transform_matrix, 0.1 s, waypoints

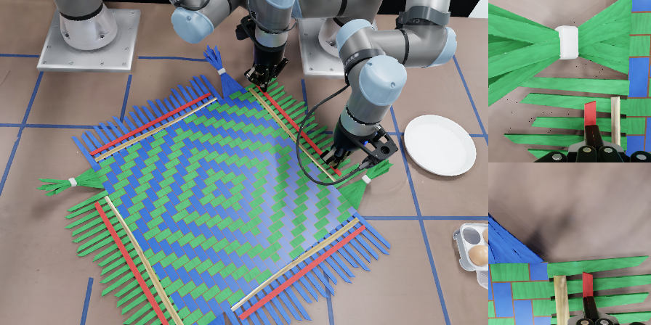R 185 123 23, 1 1 -100, -57 83 0, 0. L 421 288 23, 0 -1 -100, 57 -82 0, 1. Camera 870 14 802, -50 6 -87, 1 100 6
right matrix: -0.825 -0.565 0.007 0.185 -0.565 0.825 0.006 0.123 -0.009 0.001 -1.000 0.023; gripper: 0.000
left matrix: 0.824 0.567 -0.003 0.421 0.567 -0.824 -0.006 0.288 -0.006 0.003 -1.000 0.023; gripper: 0.001

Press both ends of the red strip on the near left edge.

right matrix: -0.825 -0.565 0.007 0.181 -0.564 0.825 0.005 0.121 -0.009 0.001 -1.000 0.022
left matrix: 0.824 0.567 0.002 0.426 0.567 -0.824 -0.002 0.292 0.000 0.002 -1.000 0.022; gripper: 0.000
